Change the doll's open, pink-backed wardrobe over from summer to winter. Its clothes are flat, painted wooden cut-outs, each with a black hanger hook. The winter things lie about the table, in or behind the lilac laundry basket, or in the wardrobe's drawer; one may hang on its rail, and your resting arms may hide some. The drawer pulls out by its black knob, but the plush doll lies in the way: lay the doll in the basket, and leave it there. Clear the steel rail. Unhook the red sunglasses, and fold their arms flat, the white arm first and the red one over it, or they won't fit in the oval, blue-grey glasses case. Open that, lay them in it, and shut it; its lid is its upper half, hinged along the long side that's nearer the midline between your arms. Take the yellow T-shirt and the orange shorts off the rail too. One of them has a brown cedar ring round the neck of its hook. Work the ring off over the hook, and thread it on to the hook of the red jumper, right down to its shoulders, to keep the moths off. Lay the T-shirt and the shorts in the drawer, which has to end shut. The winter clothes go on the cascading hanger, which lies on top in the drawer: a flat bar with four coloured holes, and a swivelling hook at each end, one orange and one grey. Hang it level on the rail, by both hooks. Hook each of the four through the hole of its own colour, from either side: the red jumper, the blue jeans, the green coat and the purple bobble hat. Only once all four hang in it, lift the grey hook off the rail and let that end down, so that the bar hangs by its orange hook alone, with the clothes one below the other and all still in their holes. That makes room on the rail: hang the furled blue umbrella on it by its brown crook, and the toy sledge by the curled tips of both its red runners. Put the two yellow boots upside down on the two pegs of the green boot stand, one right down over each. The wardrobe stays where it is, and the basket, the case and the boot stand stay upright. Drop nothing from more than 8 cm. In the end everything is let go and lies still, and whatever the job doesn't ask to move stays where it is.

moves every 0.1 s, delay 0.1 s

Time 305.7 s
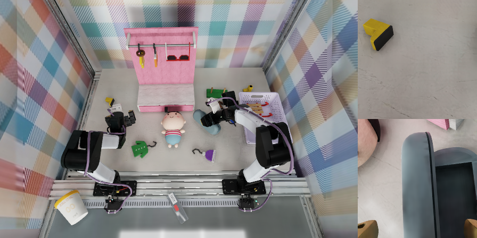C560 R531716373444578528573530562061 L417719384477546586597500526093

R502501498499500500494
R502501498499500500494
R502501498499500499494
R501501498499500499494
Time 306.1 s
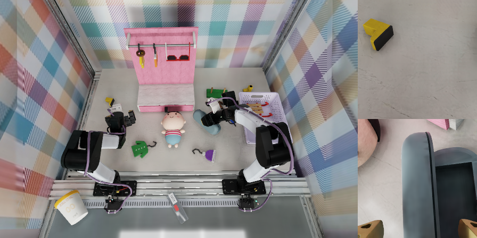C560 R531716373444578528573530562054 L417719384477546586597500526093

R502501498499500499494
R502501498499500500494
R502501498499500500494
R502501498499500499494
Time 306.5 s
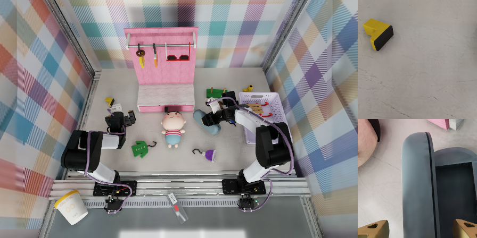C560 R531716373444578528573530562045 L417719384477546586597500526093

R501501498499500499494
R502501498499500499494
R502501498499500499494
R502501498499500500494
